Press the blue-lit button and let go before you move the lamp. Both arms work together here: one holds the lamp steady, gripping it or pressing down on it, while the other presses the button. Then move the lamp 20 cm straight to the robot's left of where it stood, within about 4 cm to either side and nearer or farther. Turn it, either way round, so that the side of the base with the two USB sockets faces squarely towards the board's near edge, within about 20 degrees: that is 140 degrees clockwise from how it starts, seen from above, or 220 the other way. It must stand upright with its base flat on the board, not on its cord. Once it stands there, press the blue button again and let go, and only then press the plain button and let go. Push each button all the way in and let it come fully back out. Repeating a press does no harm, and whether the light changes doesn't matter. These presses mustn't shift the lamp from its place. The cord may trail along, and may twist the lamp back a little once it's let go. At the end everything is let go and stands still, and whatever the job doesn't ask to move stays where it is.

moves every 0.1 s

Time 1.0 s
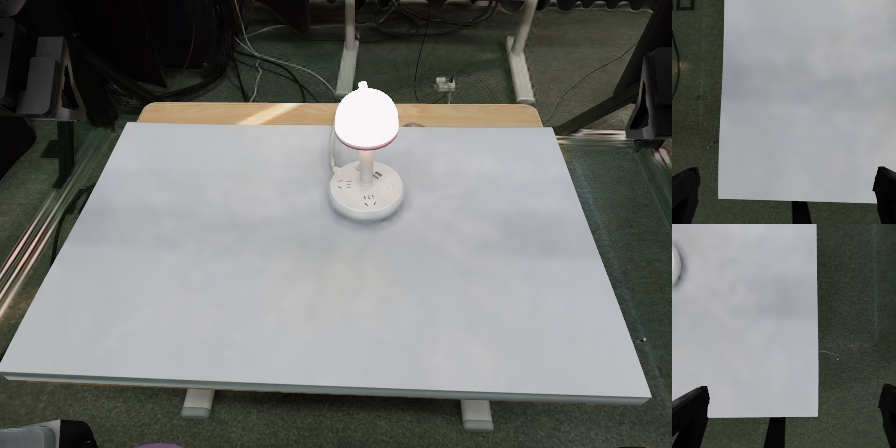C550 R573571331501589546600501495090 L425568339501587550600500499090

R495504504502497500500 L506504505501501498500
R491508508505494500500 L511509509502502497500
R483514515510488500500 L520516516504503493488
R477513521515484500500 L528519522505504490488
R480505521515486500500 L524511519506503491494
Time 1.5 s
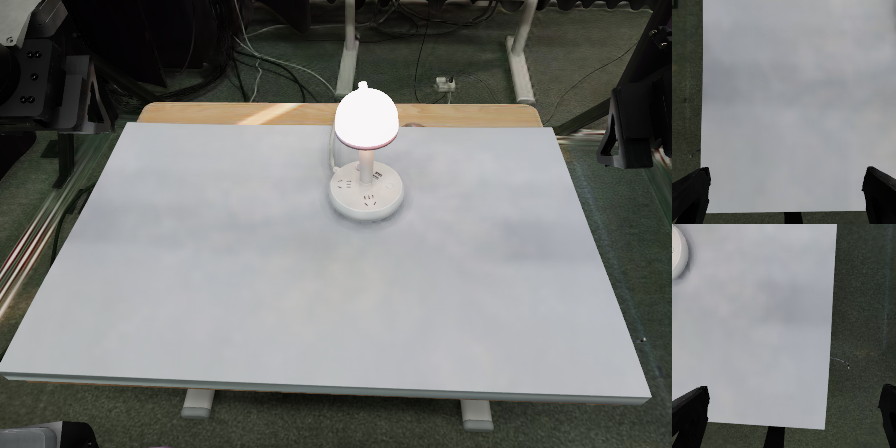C550 R569580332496588547600502504090 L430575342507587549600495495079

R479502526518485500494 L526508522508503490492
R477503530520483501494 L528510525508503488492
R479503525517485501500 L525510521506503489495
R478502526518484502500 L527511523506503488492
R476501529520482502500 L529512526506504487492
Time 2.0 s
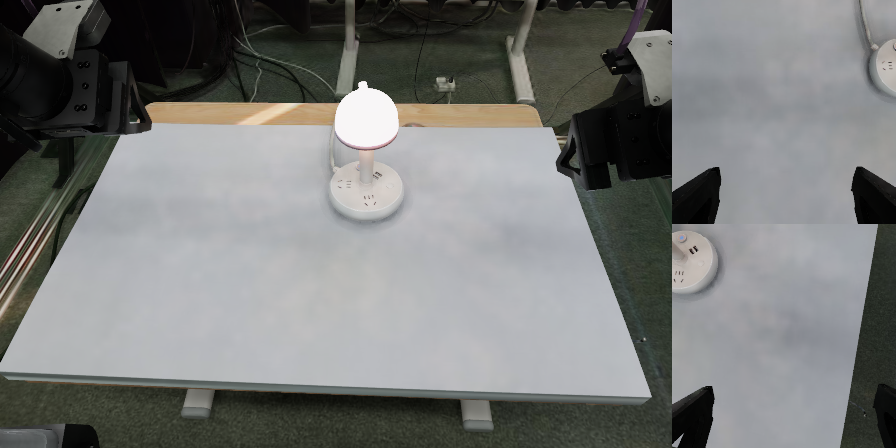C550 R562587339486581558598503520085 L439581349518582554598485491066

R478500524518484502500 L527512522504504488500
R475501526518483503494 L528514523503504487492
R474500528520482504494 L530514525503504486492
R476499524518484504500 L527511521503504488495
R475502525518483505500 L529514523501505487491
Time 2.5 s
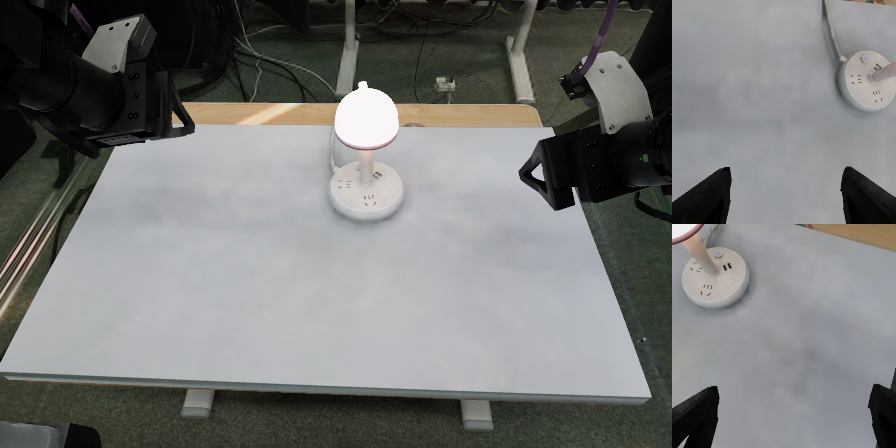C550 R555593345472571565593503537079 L448588357531579553595472486055

R473503528519482505500 L531514524501506485492
R476503525516484505500 L527511520501505487500
R474504525517483506494 L530515520500506486492
R472501526519482507494 L532514521500506485492
R475500522517484506500 L528511519500506487495
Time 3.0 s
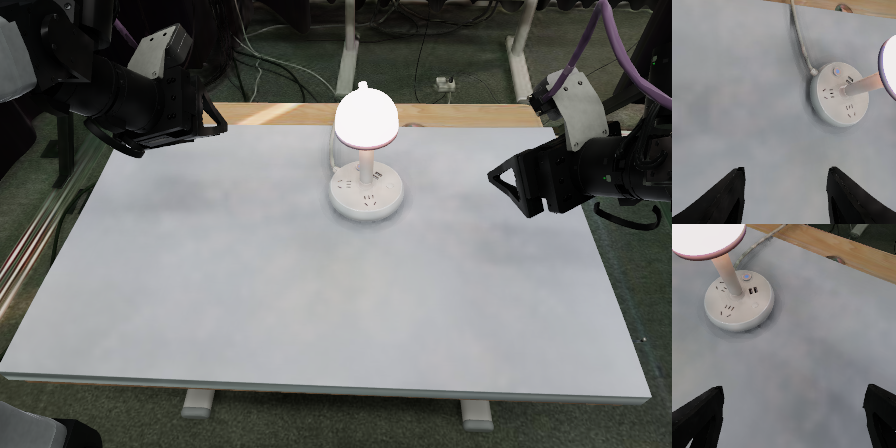C550 R547601352456560567585504552074 L458595365545574550589459481042

R473502522517482507500 L530514519498507486491
R472501524518481508500 L532514521497507485492
R475499521516483506500 L529510518497507487500
R473502519516483507494 L531509520497507486492
R471501520518481509494 L533504524498508485492
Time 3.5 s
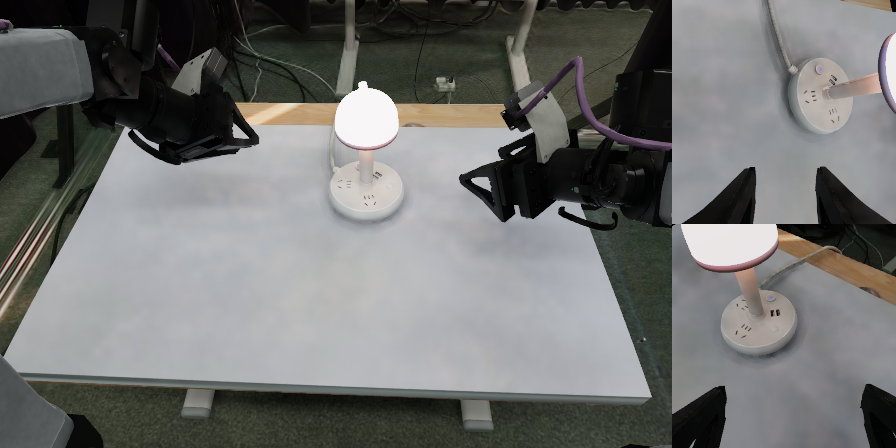C550 R540607360440547565575504567070 L467605371557571541582446480029

R474500517516484508500 L529500522499507486495
R473504517515483509500 L531505522497508486491
R471501518516482510500 L532508521495509485492
R475499516515484509500 L529504518496508487500
R475499518514483511494 L531508518493508487492
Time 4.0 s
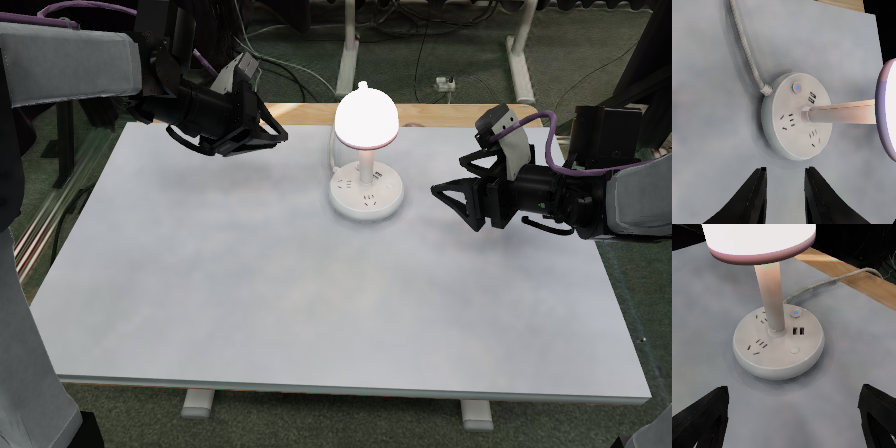C550 R532616365425535556561504579067 L476612380569565532572434478017

R474493521516482512494 L531508516492509487492
R476492520515484511500 L529505516493508488495
R477494515513485510500 L526508510491508489495
R480492511511486509500 L523508506490508490495
R481493512510487509500 L522506506490507491500
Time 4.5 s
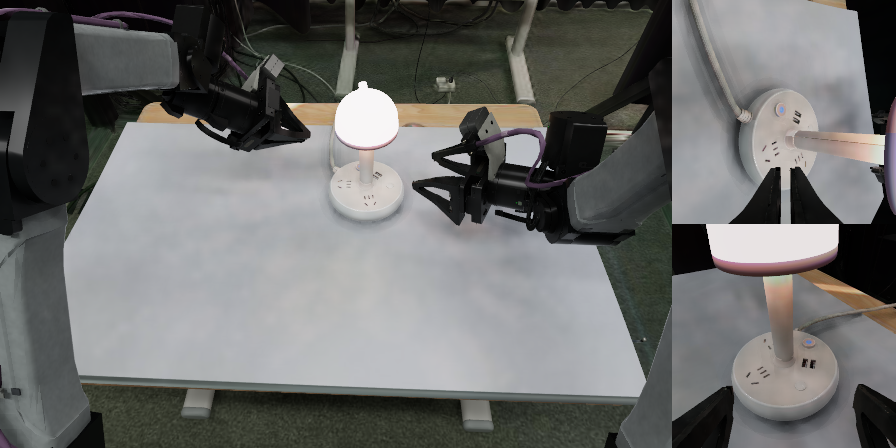C550 R525619372414520547548501588063 L485616387578559522563426477005

R483495510508489508500 L520506504491507492500
R486496506507491507500 L517505499491506493500
R488496505506492506495 L514504499492505494495
R489495504505493505495 L512503498493505494495
R490496505505493504500 L512503498493504495500
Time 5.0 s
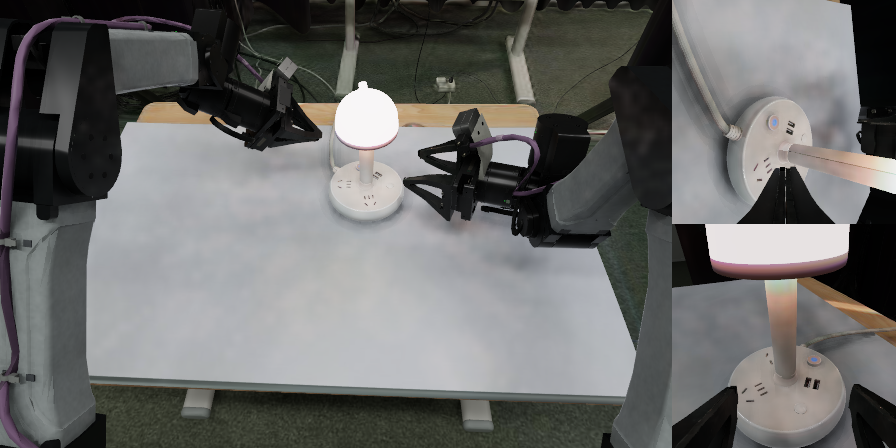C550 R521620374409512541541500591059 L489619390581556515558421480000

R490498504504493504500 L512504498493504495500
R490500504503493504500 L512504498493505495500
R491500503502494504500 L511504498494504495500
R492499501502495503500 L508503496495504496500
R494497500502497502500 L507501494496503497500
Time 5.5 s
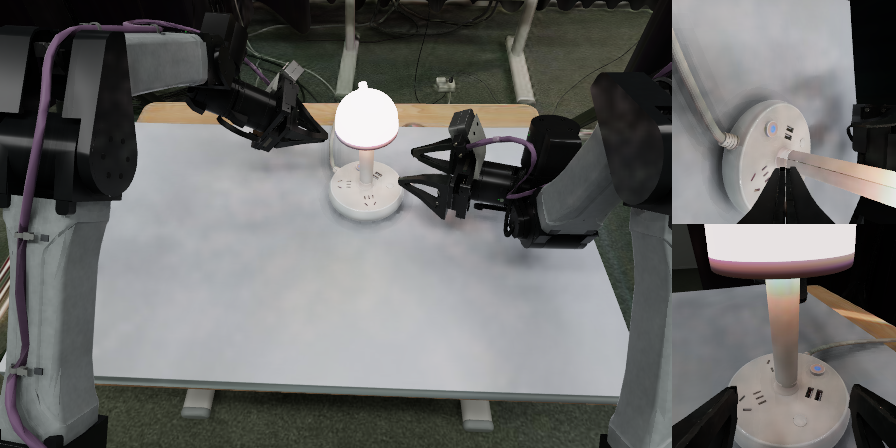C550 R520621375407508537537499593059 L491620391583555511556419482000

R495497500502497501500 L506499495497503497500
R496498501 L506499496497503497500
R496499501 L506499496498503497500
R496499500 L506499496498503497500
R497501499 L505500496498502497500
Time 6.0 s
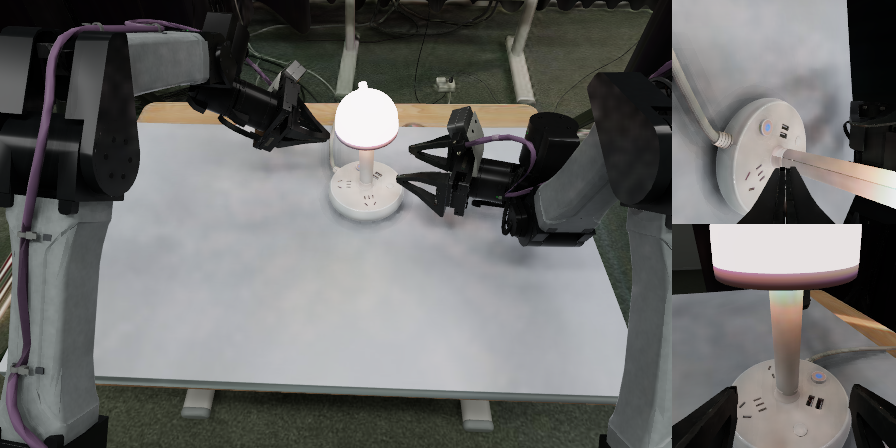C550 R518620375407506535535498594059 L492620391583554509555418482000

L503501497
hold
hold
hold
hold
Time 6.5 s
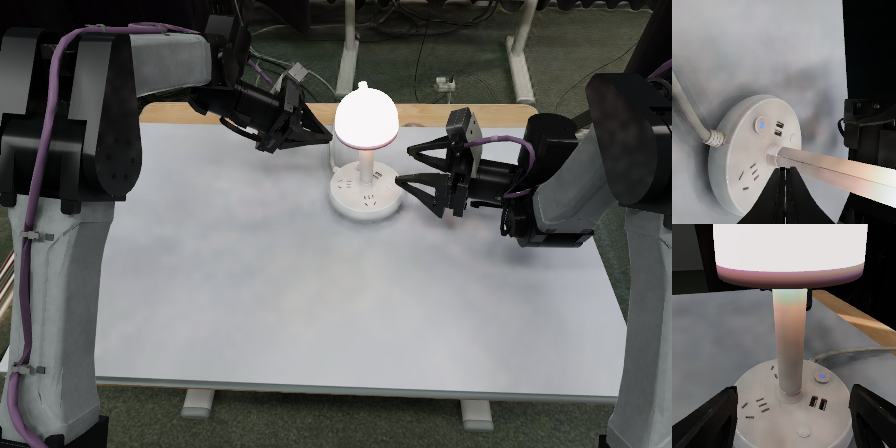C550 R518620375406506534534498594059 L493620390585553508553417483000

hold
R494500503 L503503501
R488501505 L506506501
R477501508 L512512501
R470501511 L517517500
R472501513 L520521499
R476500514499504500500 L520524499
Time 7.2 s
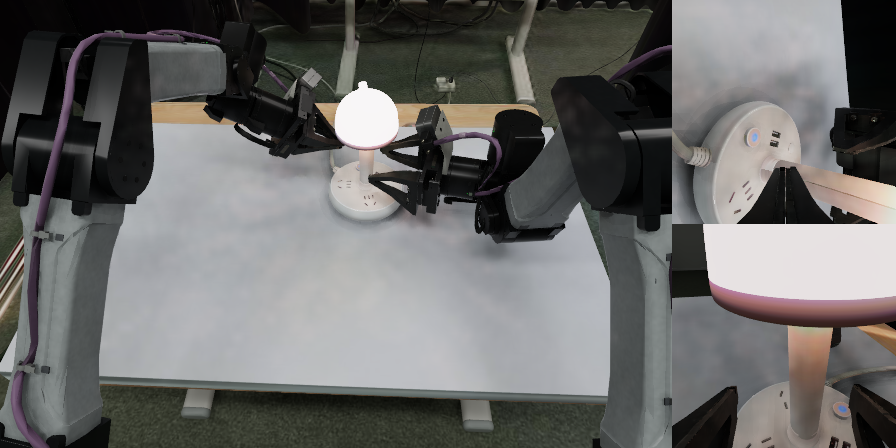C550 R507620377405506531531497595059 L499623389585552506552417480000

R485501513499504500493 L518523501498498502500
R490501512499505500493 L515521503499497502500
R494501510499504500494 L510517504500497502500
R496501508499504500500 L507513505500496502500
R498501506499503500500 L504511505500496503500
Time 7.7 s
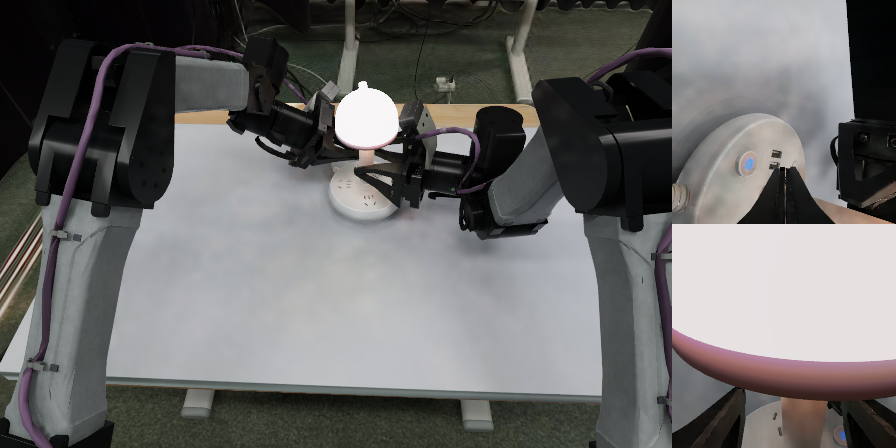C550 R503620379406506532532498595050 L505628389586551506551416480000

R499502504 L502511504499496503500
R500502504 L500511502499497503500
R500501504 L499510502499497503500
R500501503500502499460 L498508502499497503500
R500500503500502499460 L498508501499497503500
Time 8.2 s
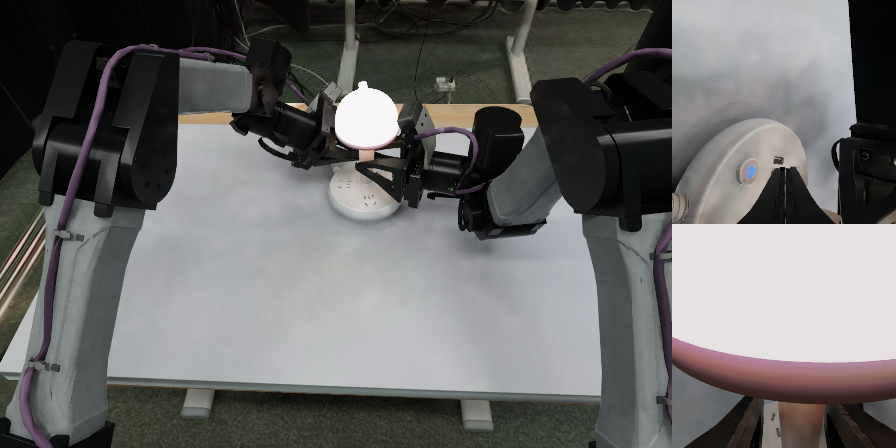C550 R503621380406506534534498594026 L505629390585552506552417480000

R500500503500502499470 L498508501499497503500
R500501500499500500479 L498507501499498502500
R499501499500500500479 L499504500
R499501499500500500479
R500499499 L500504500
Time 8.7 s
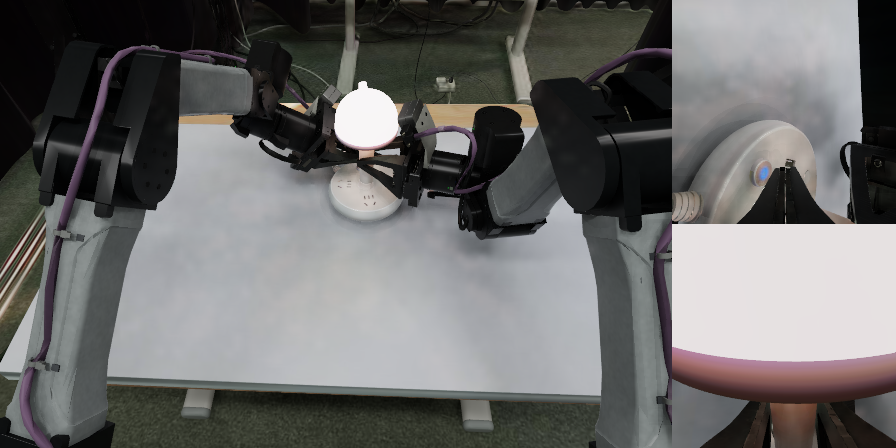C550 R503621381406506535535498594022 L505630390584553508554418482000

R499498499 L500507499
R499498499 L500511499
R499498499 L500512499499500500500
R499498499 L500509499
R499498499 L499508499499500501500
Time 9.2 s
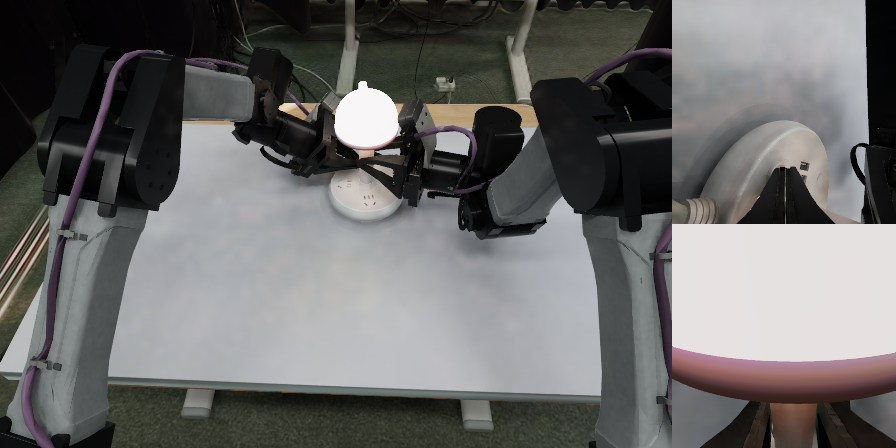C550 R503621381406506535535498594022 L505633390584553508554418483000

R499498499 L498509498498500502500
R499498499 L497511497497499502500
R499498499 L496514496496499503500
L496514496496499503500
L496514496496499503500
L496513496496499503500
L497513496496499503500
L496513496496499503500
L496513496497499503500
L496513496497499503500
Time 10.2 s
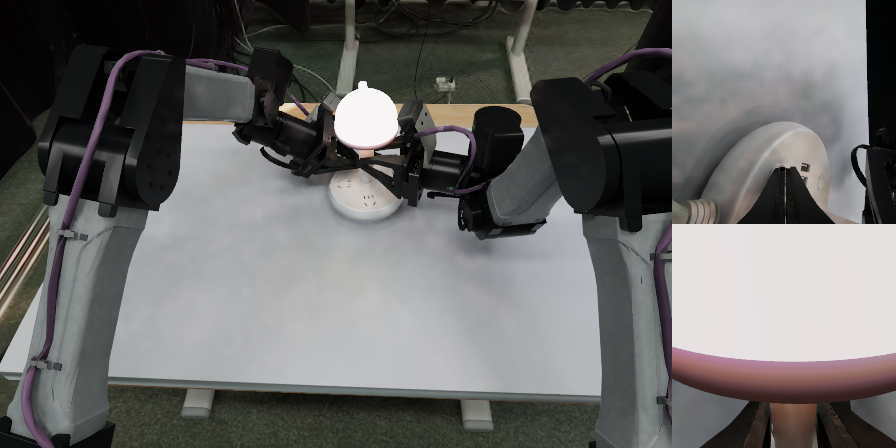C550 R503621381407506535535499594022 L505634390584553508554418483000

L497513496497500503500
L497512495497500503500
L497506496498500502500
L498500497499501500500
L496489499501501499500
L495478500502501497500
L483471499502499497500
L472464498502497497500
L471464498502497497500
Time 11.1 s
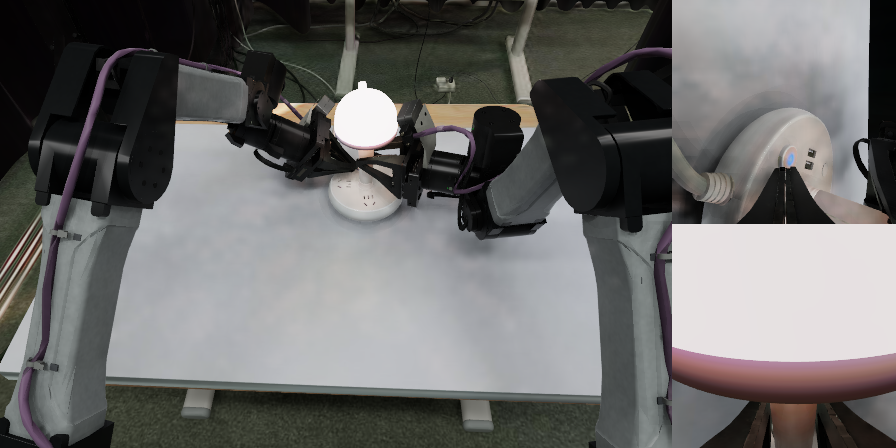C550 R503620381407506535535498593022 L501634388584554508555417488000

R500498500 L466459501503496497500
R501496500 L464455502505495497500
R501495500 L461451499505495498500
R500495500 L470452501507496497500
R500490501502501500490 L470453499508496497500
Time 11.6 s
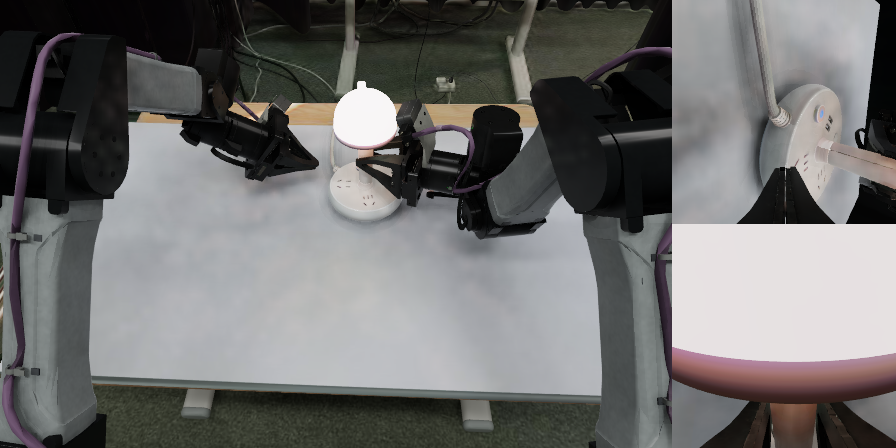C550 R503620381407507536536499593022 L486630387582556513557418498000

R500485501503501501490 L469458494507495497500
R499480501505502501490 L463459491506493498500
R500479501505501501490 L471459498508495498500
R500475502507502501490 L470458497509494498500
R499469503508503502490 L470460493509494498500
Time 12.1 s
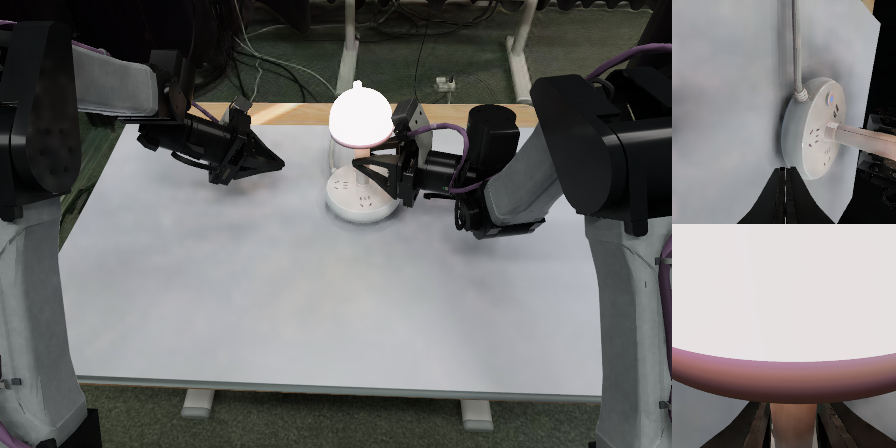C550 R502620380408509537538500593022 L473627382580557519557418507000

R498465504510504502490 L464463486507492498500
R499467504510504502490 L471463494509494498500
R495470504509507502490 L470462496510493498500
R492473503508510502490 L469463494510493499500
R488474502508512502490 L464464488508491499500
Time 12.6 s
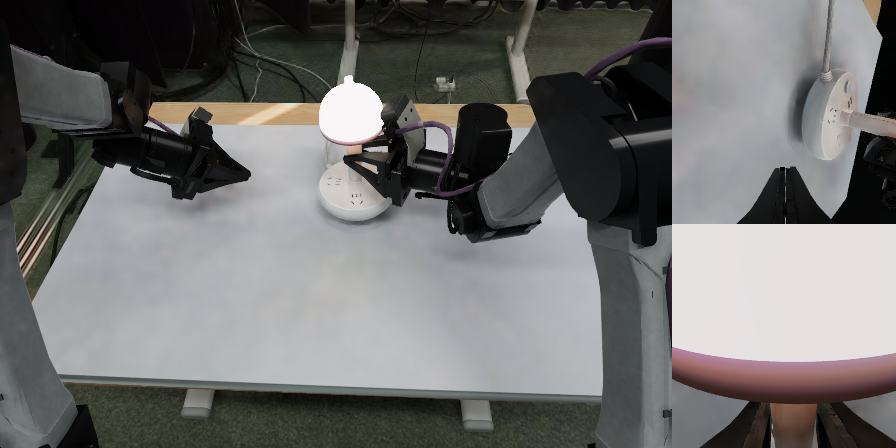C550 R498618378411510543544499590022 L461625375577558526556419516000

R491472504509510503490 L470465494509493499500
R490470506510512503490 L470465493509493499500
R488469505510514504490 L470468490508493499500
R483469503510517504490 L465469485507492499500
R487468504510514505490 L471468491508494500500
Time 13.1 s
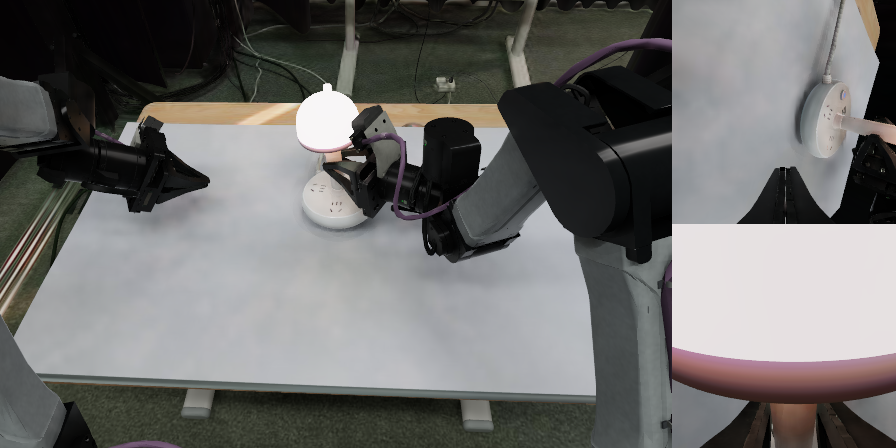C550 R491619377419515557557498582022 L447622370572559536553419525000

R486467504509513506490 L471468491508494500500
R485467504509514507490 L470469488508494500500
R482467502509516507490 L465470482507493500500
R486466502509513507490 L471471487507494500500
R485467502508513508490 L472471487507495500500
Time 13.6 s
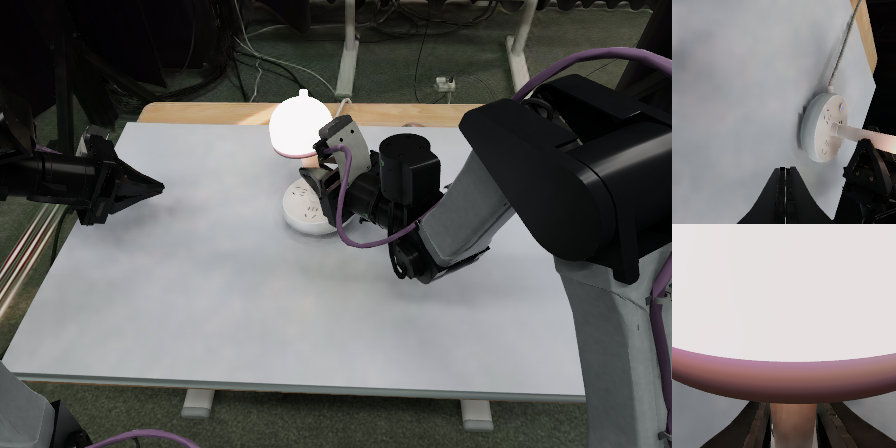C550 R483620375429517568569496572022 L433620365567560544550420532000

R485468503508515508490 L472472486507494500500
R482468503508518508490 L467471482507493500500
R487468505508514509490 L474472486507495500500
R483469505507518509490 L478472488507496501500
R479470507507523509490 L479473488507496501500
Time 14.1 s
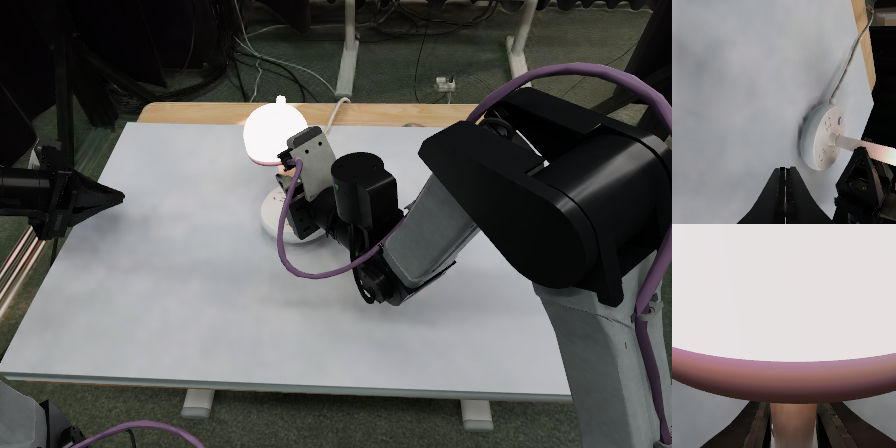C550 R475619372442518579580494560022 L421618359562561550547420539000

R470471506508527509490 L485473492508498501500
R466473505508529509490 L490473496508499501500
R473480508508530509490 L499475500509501501500
R482485508506529508490 L501475502509502501500
R489487509506526508490 L501474503509502501500
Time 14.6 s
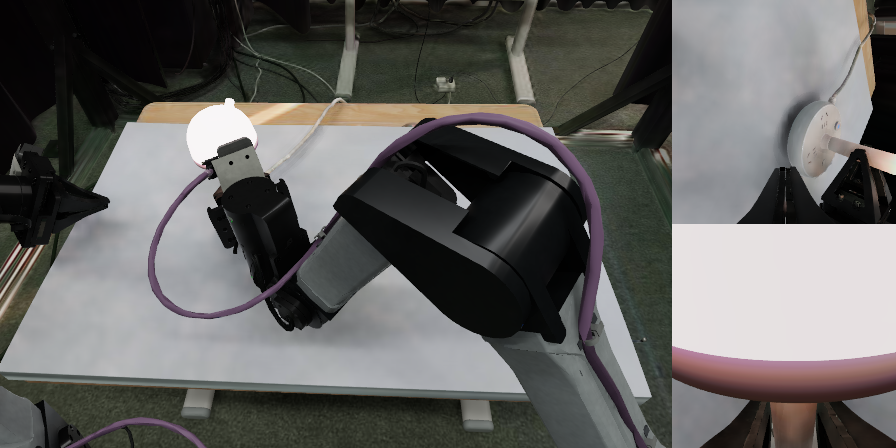C550 R459617369464515592592489538022 L418618357560561551545421541000

R494488510506523509490 L502475503509502501500
R497488511506520510490 L502476504509502501500
R498490510506517510490 L501482504507501500500
R499490508505514510490 L500490504504501499500
R498489508505512510490 L499496503
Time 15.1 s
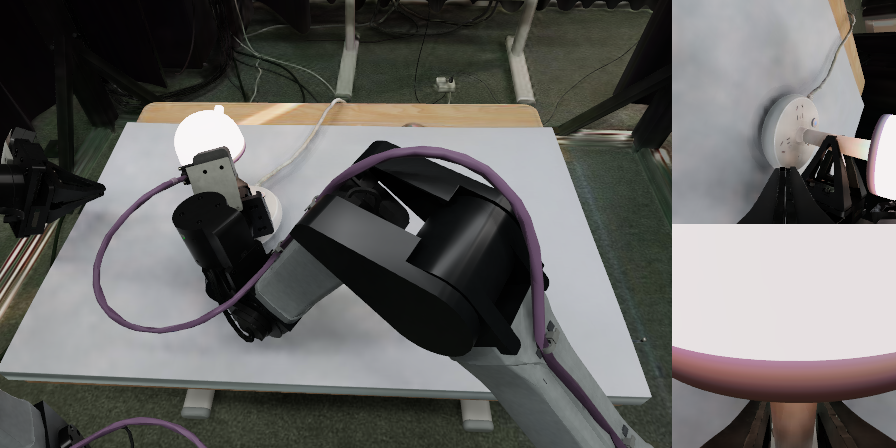C550 R456619369480513597597487521022 L419611357561557555547418534000

R497490507505511510490 L499498502
R497491507506510510490
R497493507505509510490 L499503500
R499493507505508509490 L499503500
R500492507505506509490 L499503500
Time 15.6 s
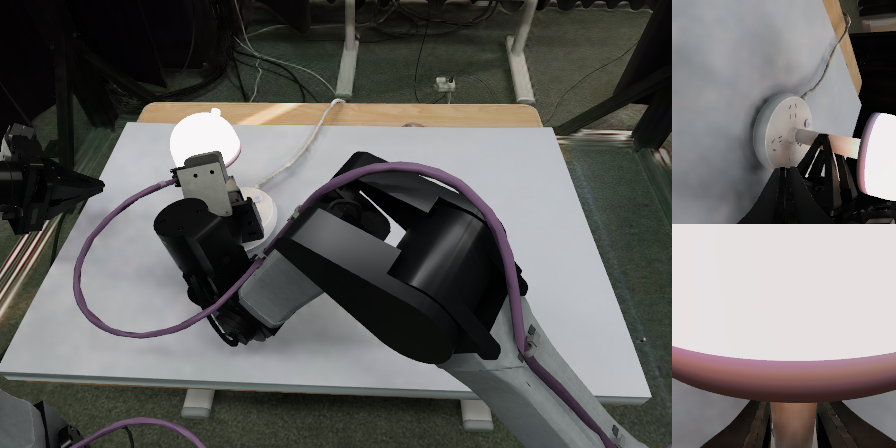C550 R454619369487512598598488514022 L419611358561557555547418533000

R501492507504505509490 L499503500
R501492507504504509490 L499503500
R501492507504504508490 L499503500
R500492507504504508490 L499503500
R500492506504503508490 L499502500
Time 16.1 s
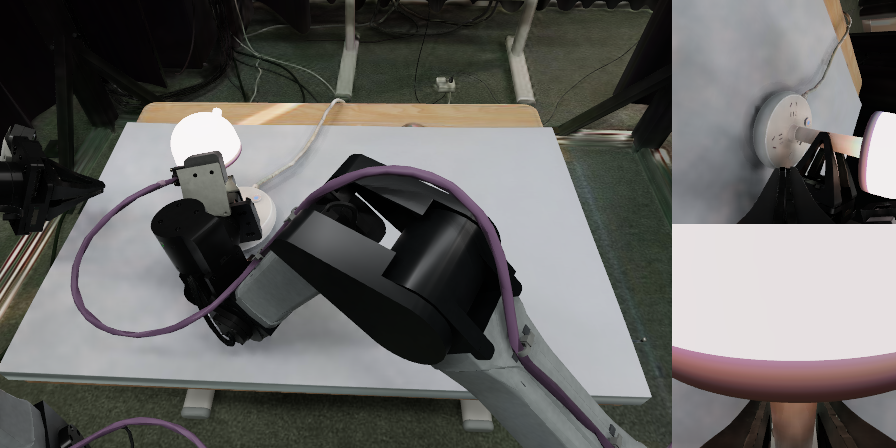C550 R454620370489511599599490512022 L419611358561557555546418533000

R501491505504503507490
R502491504503502505490
R502491503503501504490
R501492503502501503490
R501494502
